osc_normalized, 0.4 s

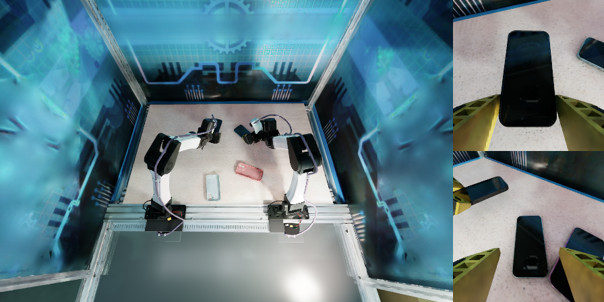R 453 -142 65, 61 53 -58, 65 -76 -1, 85. L 450 93 53, 66 -15 -73, -26 -97 -3, 74. Camera -191 -5 972, 50 1 -87, 0 -100 -1

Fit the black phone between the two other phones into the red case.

[-0.001, -0.002, 0.000, 0.000, 0.000, 0.000, -0.82, 0.094, -0.007, -0.195, 0.023, 0.108, 0.175, 0.30]
